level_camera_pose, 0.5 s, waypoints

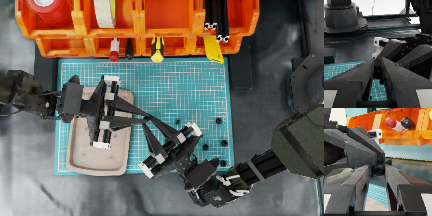R -8 674 95, -60 -29 75, 76 8 64, 14. L -20 656 103, 99 -1 -13, -13 0 -99, 5. Camera 800, 3 98 18, 100 -3 0
R498669274440471575576508564014 L495664276599499487487500401005

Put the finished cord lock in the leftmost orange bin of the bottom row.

R498669274440471574576508565028 L495664275599499487487500401000
